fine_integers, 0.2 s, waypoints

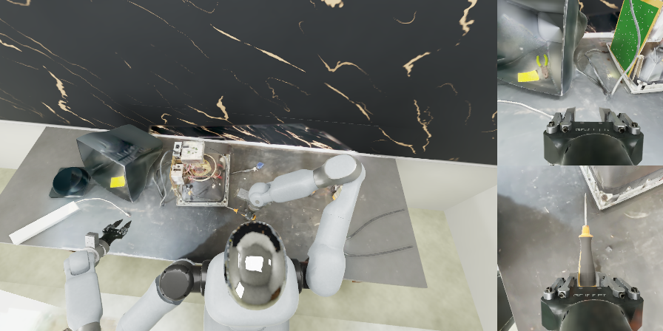R 331 -11 133, 5 13 -99, 91 -42 -1, 30. L 304 599 159, 78 -15 -61, -19 -98 0, 43. Camera -88 29 1347, 51 -3 -86, -3 -100 2
33055,-1145,13332,-25755,-16392,-1653,3015,30396,59871,15925,27364,-2589,13400,4257

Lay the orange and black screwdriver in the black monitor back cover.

33466,-1243,13556,-24309,-18470,-1598,0,30207,52741,16023,26574,-4505,13012,4382
